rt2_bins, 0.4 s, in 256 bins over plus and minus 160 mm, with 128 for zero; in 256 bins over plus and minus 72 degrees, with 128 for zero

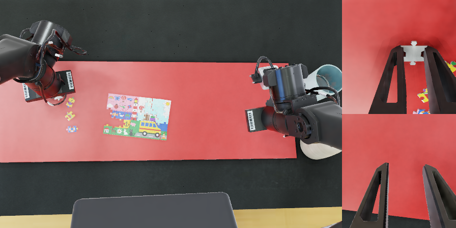R 293 -275 82, 25 3 -97, 15 -99 1, 30. L 367 190 20, 0 -1 -100, 19 -98 1, 18. Camera 150 -3 852, 19 -9 -98, -4 -100 8

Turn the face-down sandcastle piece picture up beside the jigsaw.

0 128 128 128 128 128 128 176 127 128 127 128 128 128 212
